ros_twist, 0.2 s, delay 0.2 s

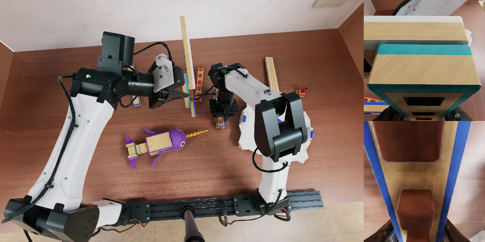R 329 -144 27, -28 -1 -96, -4 -100 2, 31. L 320 11 323, 8 -89 -45, -99 -3 -10, 31. Camera 72 31 786, 32 -2 -95, -7 -100 0

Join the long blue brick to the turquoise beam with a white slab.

right_twist: {linear: {x: 0.042, y: -0.079, z: 0.140}, angular: {x: 0.07, y: -0.62, z: 0.02}}
right_gripper: {position: 0.000}
left_twist: {linear: {x: 0.039, y: -0.033, z: -0.181}, angular: {x: 1.15, y: -0.24, z: -0.20}}
left_gripper: {position: 0.000}
